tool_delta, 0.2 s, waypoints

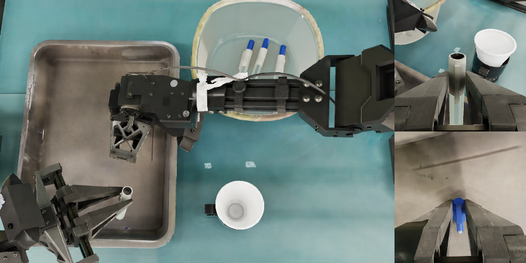R -124 794 220, -13 99 3, -21 0 -98, 11. L -110 635 71, 85 34 40, 45 -11 -88, 14. Camera 812, 0 97 26, 100 0 0

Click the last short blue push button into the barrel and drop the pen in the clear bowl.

R490501465499496500489 L500500500500500500486
